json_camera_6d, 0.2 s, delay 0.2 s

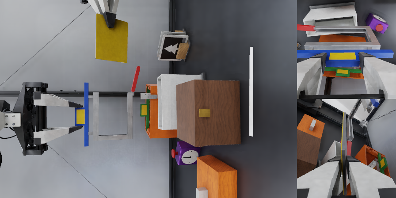R -79 -161 423, 8 99 11, -66 -3 75, 4. L -157 39 443, 98 0 18, 0 100 1, 40. Camera 227, -98 0 -17
{"right": {"position": [-0.079, -0.161, 0.423], "rotation": [-0.750, 0.135, -0.648, -0.656, -0.029, 0.754], "gripper": 0.004}, "left": {"position": [-0.157, 0.039, 0.443], "rotation": [0.184, 0.010, -0.983, -0.001, 1.000, 0.010], "gripper": 0.040}}

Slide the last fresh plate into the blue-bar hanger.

{"right": {"position": [-0.091, -0.146, 0.449], "rotation": [-0.921, 0.128, -0.368, -0.374, -0.032, 0.927], "gripper": 0.000}, "left": {"position": [-0.157, 0.039, 0.443], "rotation": [0.184, 0.012, -0.983, -0.002, 1.000, 0.012], "gripper": 0.000}}
